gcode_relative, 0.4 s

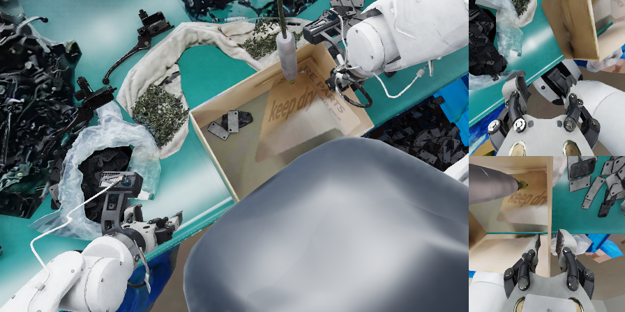R 285 -357 154, 8 2 -100, -15 -99 -3, 31. L 287 111 191, 16 -47 -87, -61 -74 29, 71. Camera 179 12 1025, 14 -11 -99, -61 -79 0

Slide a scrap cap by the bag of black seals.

T1 G91 G1 X0.2 Y-3.0 Z59.5 A0.3 B0.2 C0.0 S59.7
T2 G91 G1 X0.0 Y0.0 Z0.0 A0.0 B0.0 C0.0 S69.7
